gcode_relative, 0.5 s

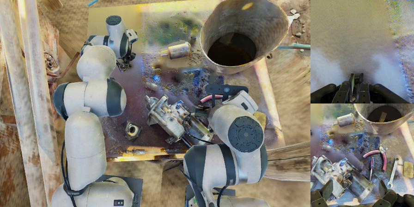R 343 -150 388, 44 1 -90, 1 -100 0, 89. L 716 275 13, 0 -1 -100, -16 -99 1, 15. Camera 94 3 1139, 32 6 -95, 11 -99 -3

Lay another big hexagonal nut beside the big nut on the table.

T2 G91 G1 X-1.1 Y0.8 Z37.5 A0.0 B0.0 C0.0 S0.1
